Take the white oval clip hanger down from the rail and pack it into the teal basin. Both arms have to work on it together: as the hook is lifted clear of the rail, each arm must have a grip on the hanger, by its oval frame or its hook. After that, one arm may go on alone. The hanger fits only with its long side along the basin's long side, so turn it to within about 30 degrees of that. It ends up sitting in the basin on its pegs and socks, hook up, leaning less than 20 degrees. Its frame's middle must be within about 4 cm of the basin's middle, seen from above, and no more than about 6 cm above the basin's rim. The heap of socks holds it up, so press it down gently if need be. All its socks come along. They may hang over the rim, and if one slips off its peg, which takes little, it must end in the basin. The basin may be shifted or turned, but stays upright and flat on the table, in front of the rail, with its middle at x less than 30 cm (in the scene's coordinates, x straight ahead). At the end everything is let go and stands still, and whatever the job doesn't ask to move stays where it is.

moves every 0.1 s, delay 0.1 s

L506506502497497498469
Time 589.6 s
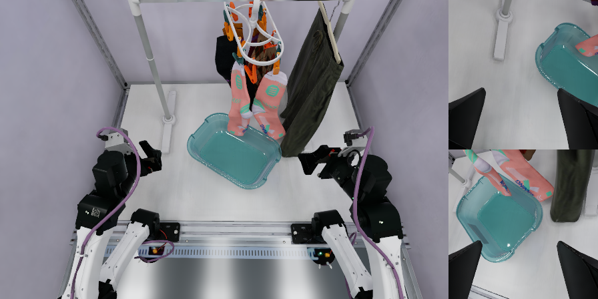C561 R563668342468528590590538521087 L434673346504540592596473507086

L512512505494494496469
L521522508489489492477
L522530513485482490500
L509524511488480492500
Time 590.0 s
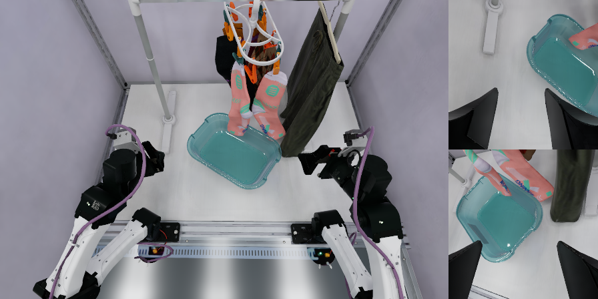C561 R563668342468528590590538521087 L441676347508546589595470507056

L509524511489477492500
L510522510489476490500
L509516508493482491500
L515519509490482491500
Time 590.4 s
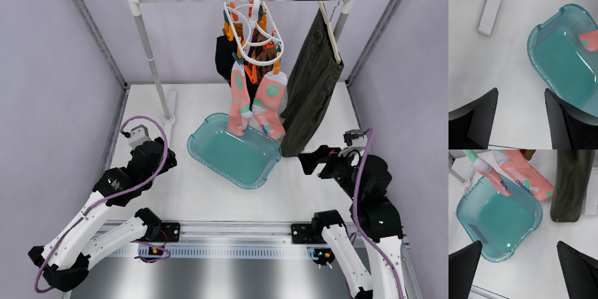C561 R563668342468528590590538521087 L447685350498559581590467527056

L518517510491481489500
L514510507494484490500
L518512509492484490500
L521514510491482489500
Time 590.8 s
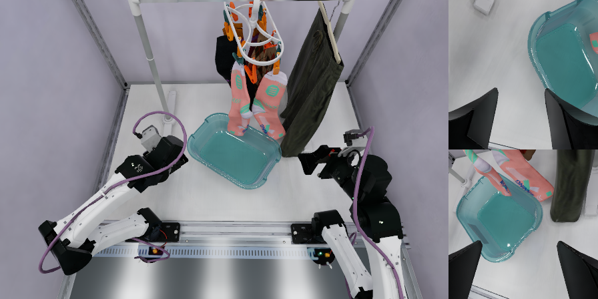C561 R563668342468528590590538521087 L453694353491569571583466543056

L517506508494486490500
L523510508492486488500
L524513506490486488500
L522508506492488488500
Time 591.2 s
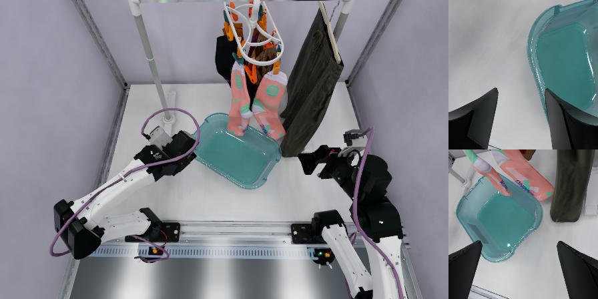C561 R563668342468528590590538521087 L458701356486577563574466558056

L521509506492488489500
L518508504493489490500
L518505505494490491500
L517504505495491492500
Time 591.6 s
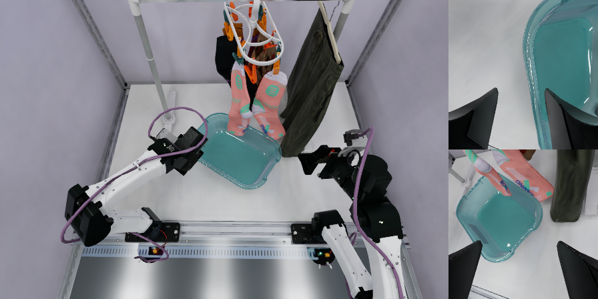C561 R563668342468528590590538521087 L464706357487583554565467568056

L514502505496493493500
L512499504497494493500
L511498505497494494500
L512497505498495494500
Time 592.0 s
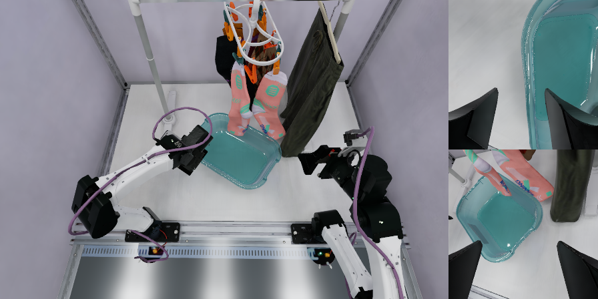C561 R563668342468528590590538521087 L468710357487587548560468574056

L511498506498495495500
L509499505498495495500
L508496505499496496500
L506494506500497497500
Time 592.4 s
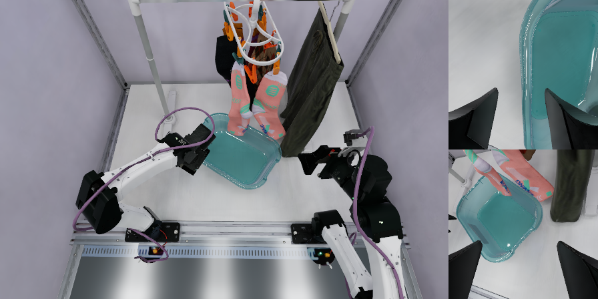C561 R563668342468528590590538521087 L470712357488589544556470577056

L504492506501497497500
L503492505501498498500
L502492504501498498500
L501492504
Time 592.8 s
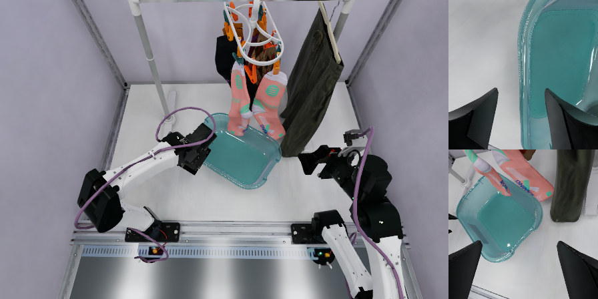C561 R563668342468528590590538521087 L471712358489589543555469578056

L501492504
L501493504
L501492504
L501492504
L501492504
L501493504
L501493504
L500494504
L499495503
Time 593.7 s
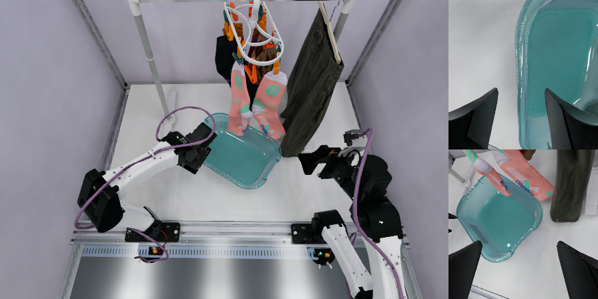C561 R563668342468528590590538521087 L471711358489589544554468578056

L499495503
L499495503
L499496503
L499496502
L499497502
L499498501
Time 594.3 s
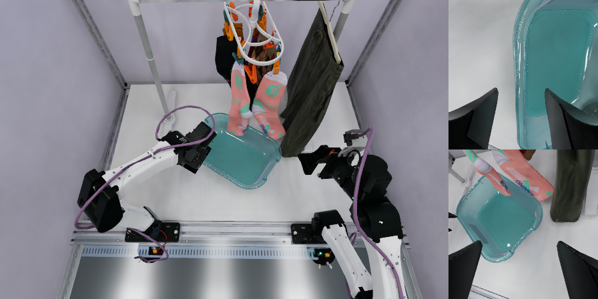C561 R563668342468528590590538521087 L471710359490589544554468578056

L499498501
L499498501
L499498501
L499498500
L498500499
L498500499
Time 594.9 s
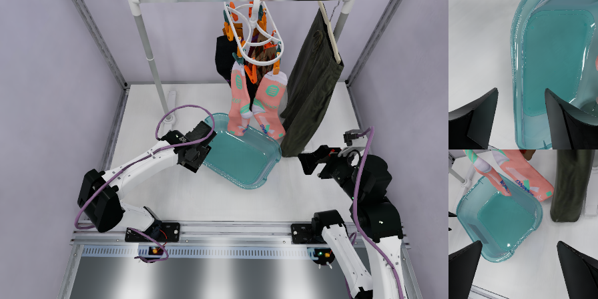C561 R563668342468528590590538521087 L472710359490589545553467578056

L498501498
L498501498
L497509502
L496516506
L495524510
L496530511
L497529508
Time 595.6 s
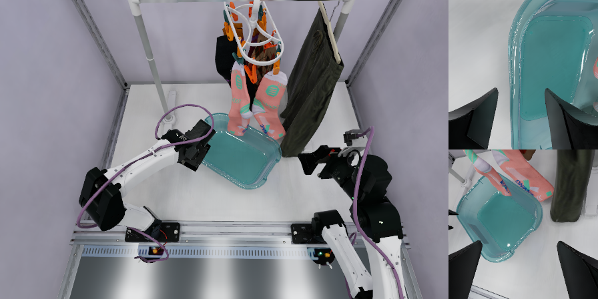C561 R563668342468528590590538521087 L471712362489589544551467579056

L499525507500503501500
L500520507501503500500
L499518505501503500500
L498517504
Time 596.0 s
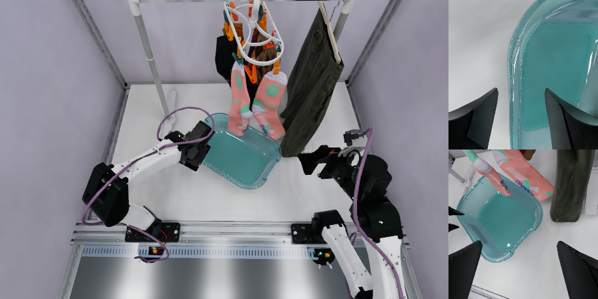C561 R563668342468528590590538521087 L470718364489589544551467580056

L498516502
L498515502
L498516501
L497517501499502502500
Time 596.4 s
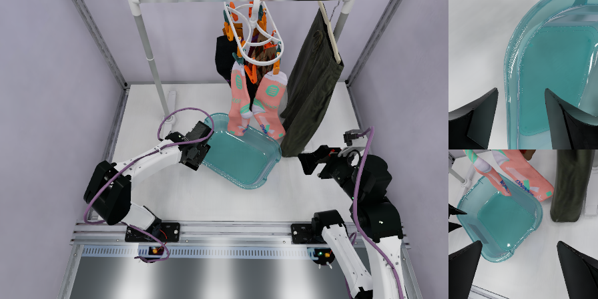C561 R563668342468528590590538521087 L470720366490589545551466579056

L497515499499502502500
L497512498
L497509496
L497508496
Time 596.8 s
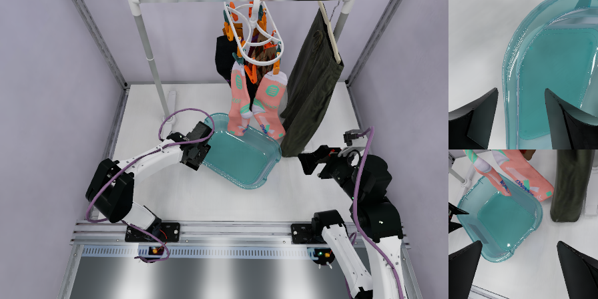C561 R563668342468528590590538521087 L470722367490589545551466579056

L497509496
L497509496
L497508496
L496508496
L496509495499502502500
L496509495
L496509495
L496508496
L497508496
L497507496
L498505498
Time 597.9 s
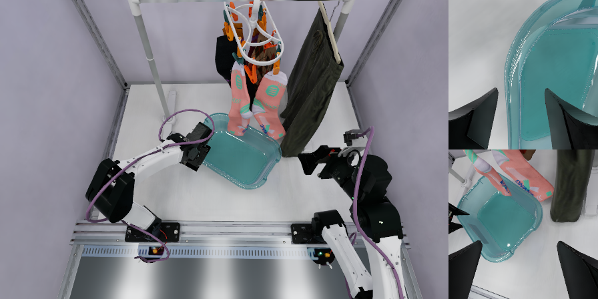C561 R563668342468528590590538521087 L470723367489589544552467579056

L498505497
L498505497
L498505497
L498505497
L498505497
L498505497
L498504498
L499502499
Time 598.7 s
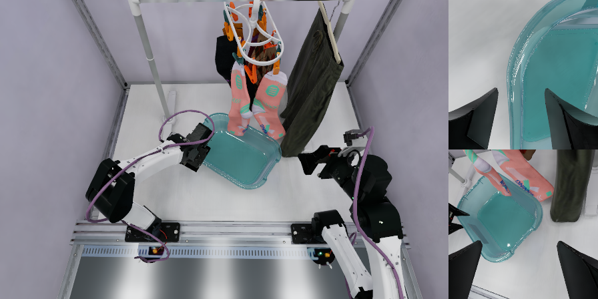C561 R563668342468528590590538521087 L470724366489589544552468579056

hold
hold
L500500500500500500460
L500500500500500500460
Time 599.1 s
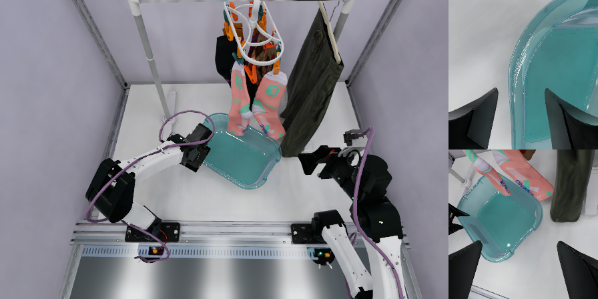C561 R563668342468528590590538521087 L470724366489589544553468579050

L500500500500500500460
L500499500500500500483
L500500500500500500484
L500500500500500500484
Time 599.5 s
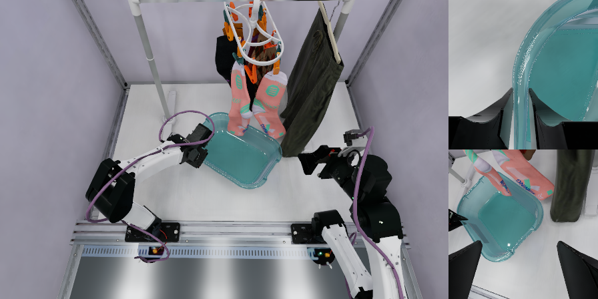C561 R563668342468528590590538521087 L470724366489589544553468579017

L500500500500500500484
L497500495500501500490
L494500489500502500490
L489500481500503500490
L486499475499504500490
L488499477499504501490
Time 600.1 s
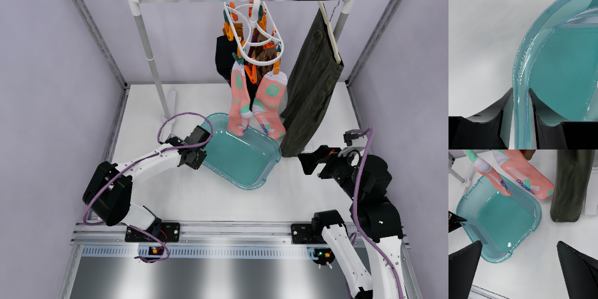C561 R563668342468528590590538521087 L468725364490589545553466578017

L490498479498504501490
L493498482498504500490
L493498483498504500490
L493498483498504500490
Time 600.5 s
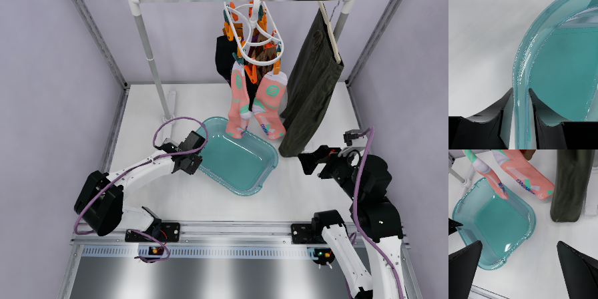C561 R563668342468528590590538521087 L465725359491589546555466576017

L495498485498503500490
L496498486
L497498486
L497498486499502499490
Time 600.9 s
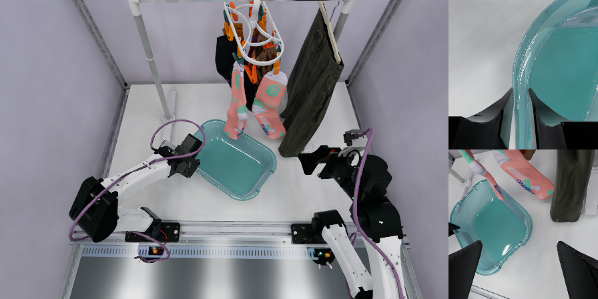C561 R563668342468528590590538521087 L463725357491589545557467575017

L497498488
L498499491
L500498493
L502498495
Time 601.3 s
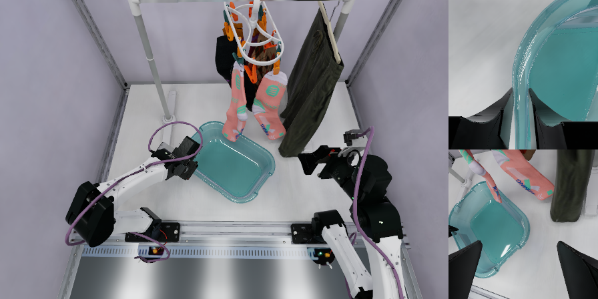C561 R563668342468528590590538521087 L461725355492589546557467575017

L502498495
L501498495
L501498495
L501498495
L502498495
L502498495
L502498495
L502498496
L502498496
L502499496
L502499496
L502498496499501499526
L502499496499501499526
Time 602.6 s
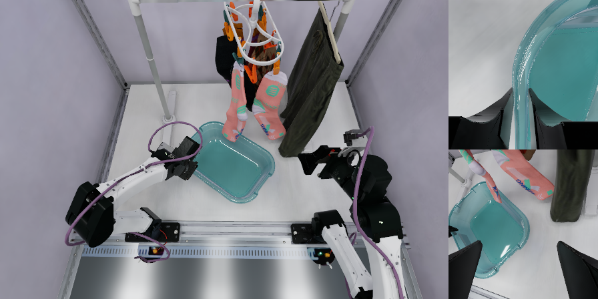C561 R563668342468528590590538521087 L461724354492589545558467575017

L502498496499501499524
L501499496
L501499497
L501499497
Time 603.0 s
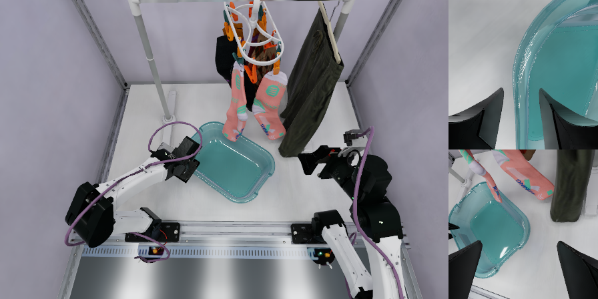C561 R563668342468528590590538521087 L462724354492589545558467575042

L501499497
R495491504502501499460 L502486492
R490483509504501499460 L503472487500501499500
R482469516508502498467 L507449487503503496500
R485454527512509498494 L510429492507503493500
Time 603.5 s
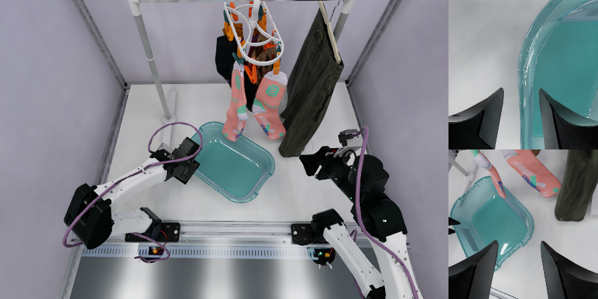C561 R558669341462530587590536527047 L462722352493589544559468574042

R488439533516514499500 L512421505511504489500
R490433535518516501500 L511424513512506487500
R491432535519516502500 L510430521513508486500
R490433533519515502500 L512432527515510485500
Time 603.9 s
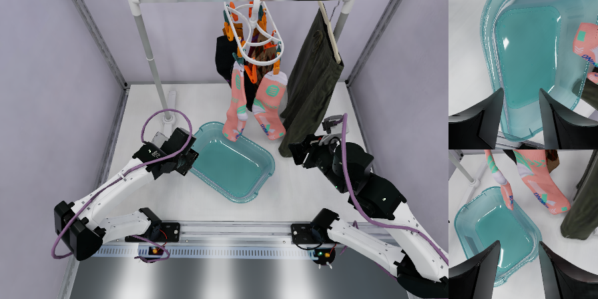C561 R549658348464525590592528529043 L466699354506583556557451566042

R486433530519512501500 L515429532517511483500
R484432528519510501500 L520423535520513481500
R484433527518509500500 L523417538522514479500
R492447518514507501500 L520436529518511484500
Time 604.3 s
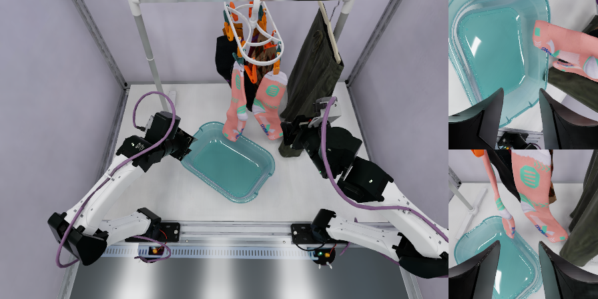C561 R542644357472513595594522525043 L468682363521573565553436556042

R491447517514506501500 L522436530518512484500
R489446517514505501500 L522434530519512483500
R483439521516505500500 L522420537522513480500
R488449515513504501500 L519430530520510484500
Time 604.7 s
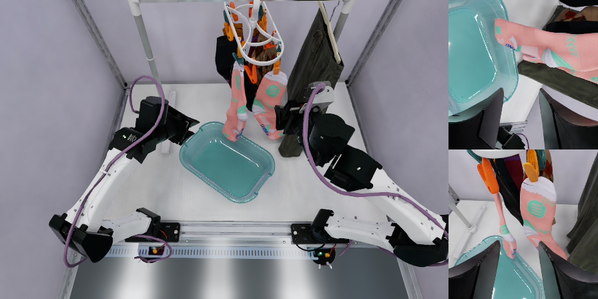C561 R537632363476504597596517523043 L471668371536561571547423543042

R487454517513504500500 L520428529521511483500
R487454519513504499500 L522426530522512482500
R489448523515504500500 L522426535522511481500
R492448526515504501500 L522427537523511481500
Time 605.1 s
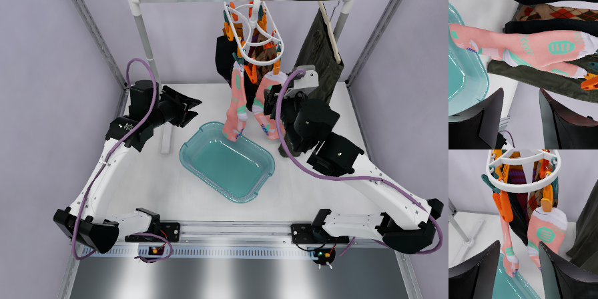C561 R529624371478497597597510522043 L476653380548545575538412529042

R494457526514503501500 L523432533522511482500
R500465517511502501500 L517444522518508486500
R498467518511501501500 L518445523518507486500
R497469520511500501500 L519445525518507485500
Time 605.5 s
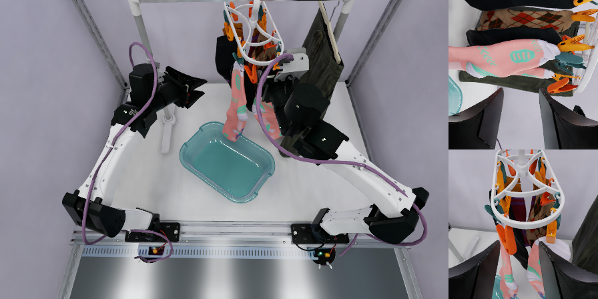C561 R526618379482489598598506519043 L481643390558530575528405516042

R497467527513501501500 L521442532520508483500
R497473521511500501500 L517450526517507486500
R496474520511499500500 L516451525517507486500
R497471517511499501500 L515448522518506486500
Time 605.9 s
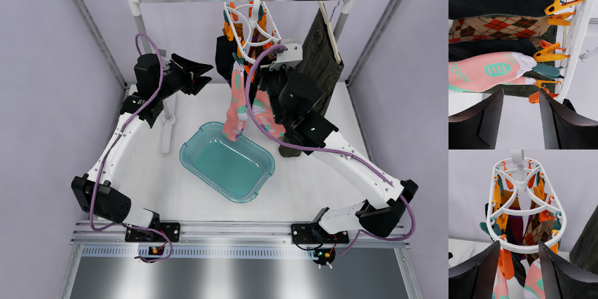C561 R525616388484483597598503517043 L487637399564518574519402507042

R498468518511499502500 L515445522519506486500
R498471517510499502500 L513450521518506487500
R498474513509499501500 L511455515516505488500
R499476509508499501500 L509458511515505490500
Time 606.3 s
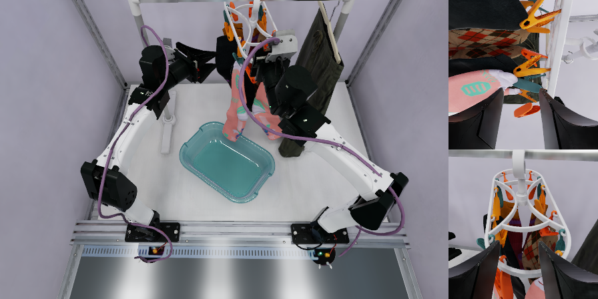C561 R523613395484479596599501517043 L491631407568506573511401498042

R501476506508499501500 L507459507513504491500
R501476505508499502500 L506461504513504492500
R502477504507499502500 L505464503512504492500
R502478504507499502500 L505467503511504493500
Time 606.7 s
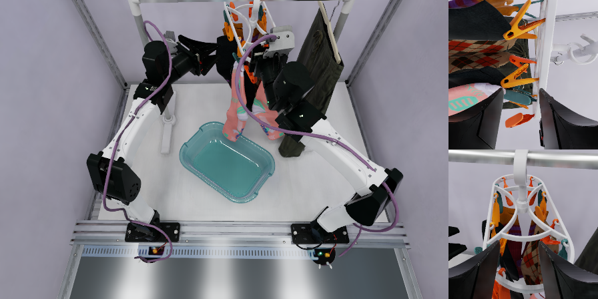C561 R523612398484476596599499517043 L493627411570498572505400492042

R501479504507499502500 L505469503510503493500
R502479504506500501500 L505469503510503494500
R502479502506500502500 L503471500509503494500
R502480499505499502500 L502472498509503495500
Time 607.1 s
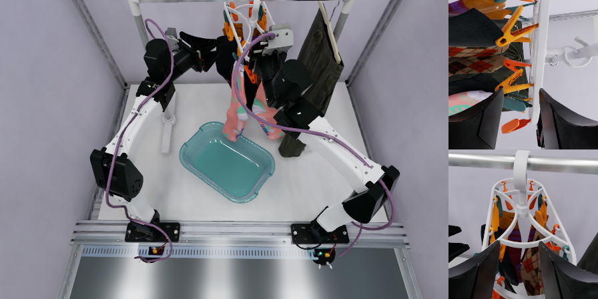C561 R522611400484474595599499517043 L494625414570494571502401490042

R503481497505499502500 L502474496508502496500
R503481497505499502500 L501475496508502496500
R504482497505500502500 L501476496508502496500
R504482497505500502500 L501477496507502496500
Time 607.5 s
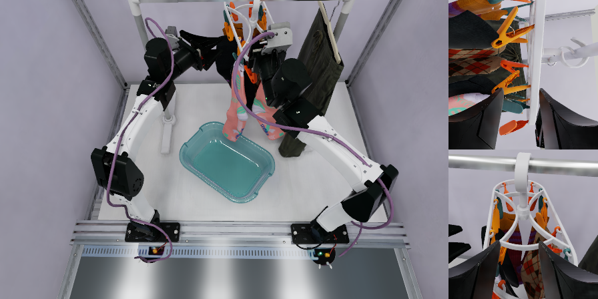C561 R522611400484474595599499517043 L495624414571493570501401489042

R504482497504500502500 L501477496507502497500
R504483497504500502500 L501478496507502497500
R504484497504500501500 L501478496507502497500
R504484497504499501500 L501479496507502497500
R504484497504499501500 L501479497507502497500
R503484497504499502500 L501479496507502497500
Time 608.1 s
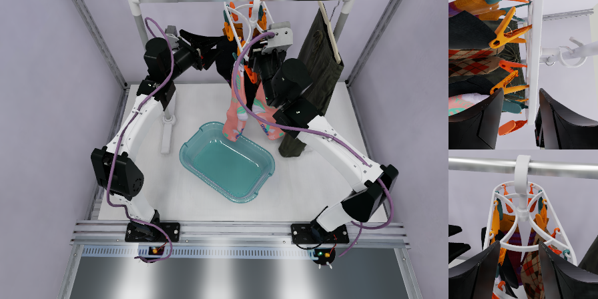C561 R522610400484473595599499517043 L495624414571492570501401488042

R504484497504500502500 L501479496507502497500
R503484497504500502500 L501479496507502497500
R503484497504500502500 L501479497507502497500
R503485497504500502500 L501479497507502497500
R503485497503500502500 L501480497506502497500
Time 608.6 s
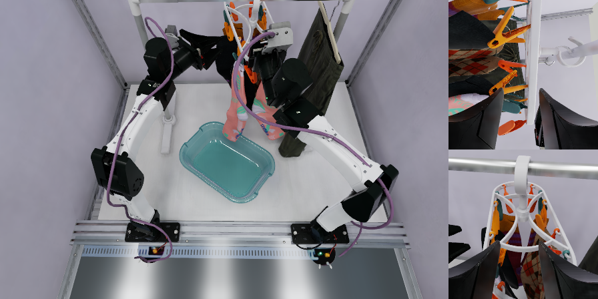C561 R522610400484473595599499517043 L495623414571491570501401487042

R503485497503500502500 L500483497505501497500
R503485497503500502500 L500485497504501498500
R503485497503500502500 L500486498504501498500
R503485497503500502500 L500486498504501498500
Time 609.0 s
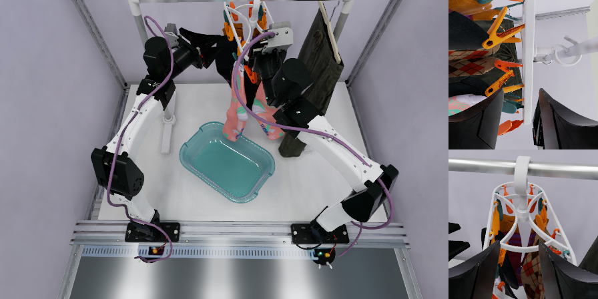C561 R522610400484472595599499517043 L495622414571490569500401486042

R503487497503500501500 L500486498504501498500
R502492498 L500487498504501498500
R501497500 L500487498504501498500
L500488498504501498500
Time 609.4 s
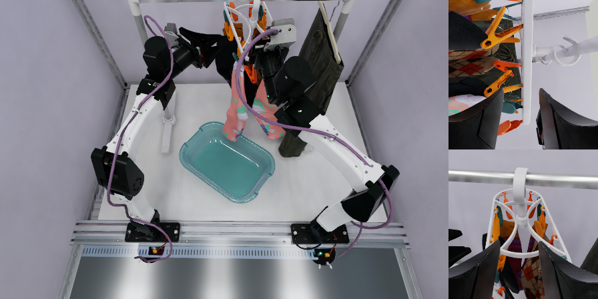C561 R523607400484470594599500517043 L495621413571490569500401485042

L500490498503501498500
L500490498503501498500
L500491499503501498500
L500491499503500499500
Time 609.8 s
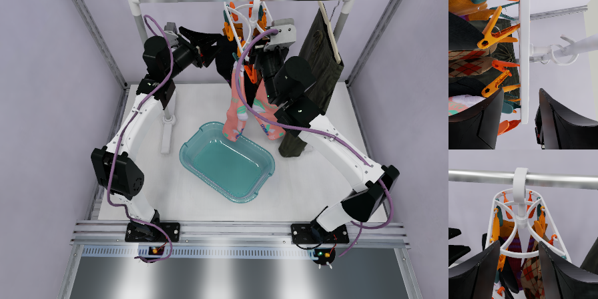C561 R523607400484470594599500517043 L495621413571489569499401485042

L500492499503500499500
L500492499
L500492499
L500492499
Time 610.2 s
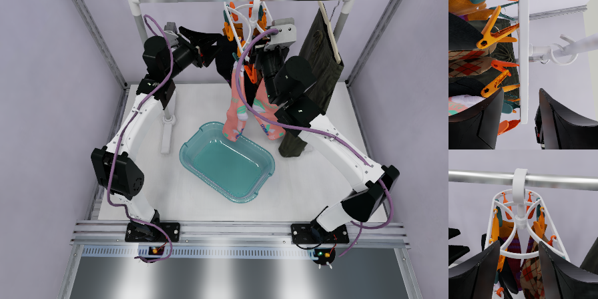C561 R523606400484470594599499517043 L495621413572488569499401485042

L500492499
L500492499
L500493499
L500494499
L500497500
